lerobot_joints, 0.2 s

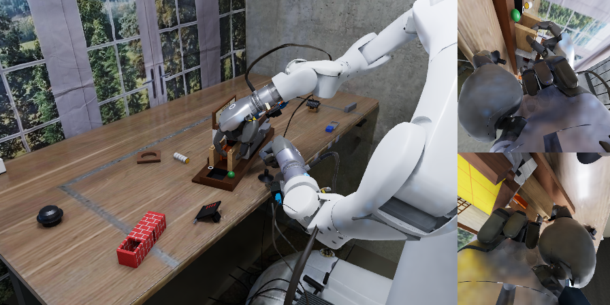R joints -8 -22 -88 -114 -51 -50 42, 442 153 71, 4 0 -100, -98 -20 -4, 27, tips -69 -142 229, -66 -177 228, -38 -144 129, -10 -143 128, 2 -156 117. L joints 83 68 38 -115 101 33 35, 340 138 54, 82 -9 -56, 39 -62 68, 71, tips -75 123 224, -75 208 224, -30 148 125, -9 148 127, 6 160 114. Camera -58 863 550, 51 -71 -48, -81 -58 0
{"right_j1.pos": -8.4, "right_j2.pos": -22.3, "right_j3.pos": -88.2, "right_j4.pos": -113.9, "right_j5.pos": -50.8, "right_j6.pos": -50.4, "right_j7.pos": 41.6, "right_grip.pos": 28, "right_thumb_x.pos": -68.6, "right_thumb_y.pos": -141.6, "right_thumb_z.pos": 228.9, "right_index_x.pos": -65.9, "right_index_y.pos": -176.9, "right_index_z.pos": 228.3, "right_middle_x.pos": -38.3, "right_middle_y.pos": -143.6, "right_middle_z.pos": 128.7, "right_ring_x.pos": -10.5, "right_ring_y.pos": -143.2, "right_ring_z.pos": 128.4, "right_little_x.pos": 1.7, "right_little_y.pos": -156.0, "right_little_z.pos": 117.0, "left_j1.pos": 82.9, "left_j2.pos": 68.4, "left_j3.pos": 38.5, "left_j4.pos": -114.8, "left_j5.pos": 101.0, "left_j6.pos": 33.2, "left_j7.pos": 34.6, "left_grip.pos": 75, "left_thumb_x.pos": -74.8, "left_thumb_y.pos": 122.6, "left_thumb_z.pos": 224.2, "left_index_x.pos": -74.5, "left_index_y.pos": 208.2, "left_index_z.pos": 224.2, "left_middle_x.pos": -30.3, "left_middle_y.pos": 148.4, "left_middle_z.pos": 124.5, "left_ring_x.pos": -9.0, "left_ring_y.pos": 148.2, "left_ring_z.pos": 127.0, "left_little_x.pos": 6.4, "left_little_y.pos": 159.9, "left_little_z.pos": 113.7}

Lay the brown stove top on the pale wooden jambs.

{"right_j1.pos": -7.8, "right_j2.pos": -22.5, "right_j3.pos": -88.0, "right_j4.pos": -114.7, "right_j5.pos": -51.0, "right_j6.pos": -50.6, "right_j7.pos": 42.3, "right_grip.pos": 31, "right_thumb_x.pos": -68.2, "right_thumb_y.pos": -142.4, "right_thumb_z.pos": 228.7, "right_index_x.pos": -65.6, "right_index_y.pos": -176.2, "right_index_z.pos": 228.1, "right_middle_x.pos": -38.3, "right_middle_y.pos": -143.7, "right_middle_z.pos": 128.6, "right_ring_x.pos": -10.5, "right_ring_y.pos": -143.2, "right_ring_z.pos": 128.4, "right_little_x.pos": 1.7, "right_little_y.pos": -156.0, "right_little_z.pos": 117.0, "left_j1.pos": 82.9, "left_j2.pos": 68.4, "left_j3.pos": 38.5, "left_j4.pos": -114.8, "left_j5.pos": 101.0, "left_j6.pos": 33.2, "left_j7.pos": 34.6, "left_grip.pos": 78, "left_thumb_x.pos": -74.6, "left_thumb_y.pos": 123.2, "left_thumb_z.pos": 224.3, "left_index_x.pos": -74.1, "left_index_y.pos": 207.3, "left_index_z.pos": 224.3, "left_middle_x.pos": -30.3, "left_middle_y.pos": 148.4, "left_middle_z.pos": 124.5, "left_ring_x.pos": -9.0, "left_ring_y.pos": 148.2, "left_ring_z.pos": 127.1, "left_little_x.pos": 6.4, "left_little_y.pos": 159.9, "left_little_z.pos": 113.7}
